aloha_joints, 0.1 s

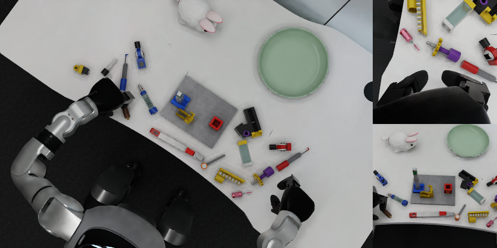R joints -6 -59 8 -1 -18 21 22, 288 -282 69, 1 34 -94, 100 -2 0, 20, tips -10 61 133, -10 90 131, -47 33 64. L joints -5 53 -17 5 36 -12 -16, 269 215 29, -14 -14 -98, 85 -52 -4, 24, tips 5 66 124, 7 97 131, 44 39 55. Camera 242 -26 1392, 6 4 -100, 50 -87 0
[-0.091, 0.931, -0.299, 0.085, 0.634, -0.202, -0.274, 0.25, 0.005, 0.066, 0.124, 0.007, 0.097, 0.131, 0.044, 0.039, 0.055, -0.097, -1.036, 0.147, -0.023, -0.320, 0.364, 0.385, 0.21, -0.010, 0.061, 0.133, -0.010, 0.090, 0.131, -0.047, 0.033, 0.064]

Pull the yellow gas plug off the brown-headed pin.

[-0.100, 0.934, -0.280, 0.076, 0.629, -0.206, -0.255, 0.31, 0.005, 0.066, 0.124, 0.007, 0.096, 0.130, 0.044, 0.039, 0.055, -0.097, -1.036, 0.147, -0.023, -0.320, 0.364, 0.385, 0.19, -0.010, 0.061, 0.133, -0.011, 0.091, 0.131, -0.047, 0.033, 0.064]
